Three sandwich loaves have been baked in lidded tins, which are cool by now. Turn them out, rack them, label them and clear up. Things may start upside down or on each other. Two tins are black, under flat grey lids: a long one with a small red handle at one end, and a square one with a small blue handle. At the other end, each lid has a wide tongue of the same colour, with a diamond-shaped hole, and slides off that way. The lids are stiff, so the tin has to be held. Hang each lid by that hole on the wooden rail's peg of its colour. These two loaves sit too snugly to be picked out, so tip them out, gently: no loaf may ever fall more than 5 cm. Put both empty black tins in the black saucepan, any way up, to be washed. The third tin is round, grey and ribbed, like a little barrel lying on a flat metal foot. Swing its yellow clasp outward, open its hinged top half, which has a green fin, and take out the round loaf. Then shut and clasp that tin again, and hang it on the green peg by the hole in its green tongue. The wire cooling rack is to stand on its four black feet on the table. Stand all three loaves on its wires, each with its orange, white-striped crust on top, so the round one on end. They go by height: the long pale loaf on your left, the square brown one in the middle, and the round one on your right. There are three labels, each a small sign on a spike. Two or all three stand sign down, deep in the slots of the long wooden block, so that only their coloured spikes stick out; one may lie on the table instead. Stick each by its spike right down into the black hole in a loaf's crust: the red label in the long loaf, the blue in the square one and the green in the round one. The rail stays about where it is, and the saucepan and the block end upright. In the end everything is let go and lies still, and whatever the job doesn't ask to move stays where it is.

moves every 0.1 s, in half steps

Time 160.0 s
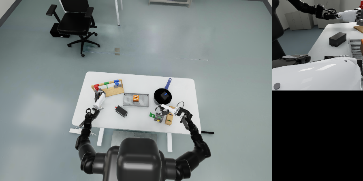C564 R547763326405514473476516596027e611724250 L415778378460549577589500546061e410741262

L501502507
L501506504
L503508503
L503508503
L501504501
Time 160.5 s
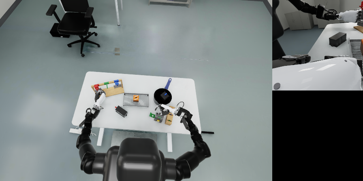C564 R547763326405514473476516596027e611724250 L415779379460549578589500546061e411741263

hold
hold
hold
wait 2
L503502500500500500530
L503500500500500500530
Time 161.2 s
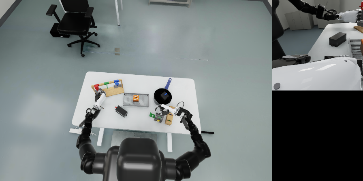C564 R547763326405514473476516596027e611724250 L415779379460549578589499546071e411741263

L500500500500500500520
hold
hold
hold
hold
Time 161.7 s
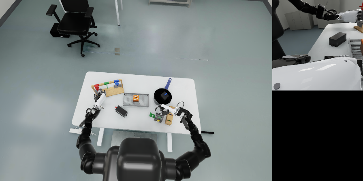C564 R547763326405514473476516596027e611724250 L415779379460549578589499546082e411741263

L503484492
L507470485
L507464479501500501487
L506466477499500501487
L502480484499500501494
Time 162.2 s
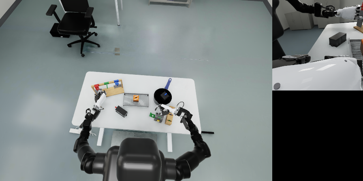C564 R547763326405514473476516596027e611724250 L417772376460549578589500546072e407742257

L497494494
L496502499
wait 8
L500500500e501502499
L507498502500496500500e504504499
L518498502500492497500e507506499
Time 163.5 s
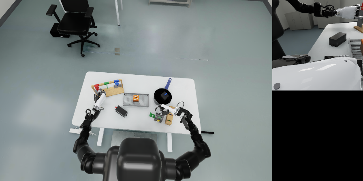C564 R547763326405514473476516596027e611724250 L416772375458548577588501547072e407742256

L534498501500492494500e513510499
L538498499499488493500e517512498
L545498495496486490500e520514498
L551498490493484487500e524516496
L556500483493482484500e527518496
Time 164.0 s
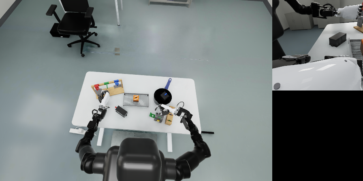C564 R547763326405514473476516596027e611724250 L426771374451554568580497560072e411745256

L563504476490482481500e528518495
L567508466485482478500e530518496
L570510458482482476500e530516496
L573512449479484473500e531516495
L576516444478486471500e531516495
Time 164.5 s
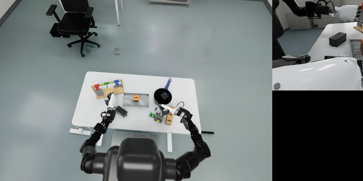C564 R547763326405514473476516596027e611724250 L441775363452573549567494574072e418749255

L579518435475488471500e531514495
L578516431475490471500e530514494
L576514429475492471500e528512495
L571514432475494474500e526510495
L563508439478496477500e523508498
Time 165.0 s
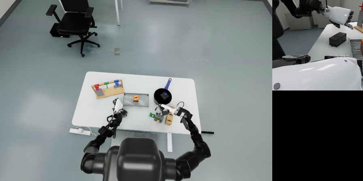C564 R547763326405514473476516596027e611724250 L458780346467591526558498581072e424752253

L555504447482498481500e520506498
L543502458486500486500e514504497
L529502475492500491500e510502499
L514500489e506502500
L509498497
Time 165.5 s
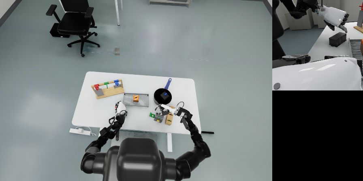C564 R547763326405514473476516596027e611724250 L464781338474595517557501582072e427752253

L506496500
L506498500
L506498500
L506498500
L506498500
L506498500
L504498499
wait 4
L503508497
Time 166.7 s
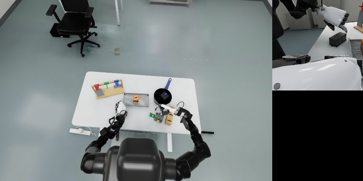C564 R547763326405514473476516596028e611724250 L465780338475595518557500582072e427753253

L503514497
L501518496500502500500
L501516496e523512472
L501516496e529512472
L510516490
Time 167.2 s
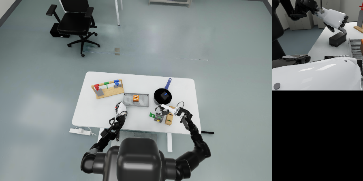C564 R547763326405514473476516596028e611724250 L466783338475595519558499581072e431754249

L501512496
L499510499
L499510499
L500510500
L500512500
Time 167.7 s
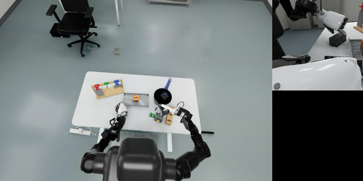C564 R547763326405514473476516596028e611724250 L466785337475595518558500581072e432755247

L500512497e512504489
L500512497e512504489
L501512496
L499510499
L500510500
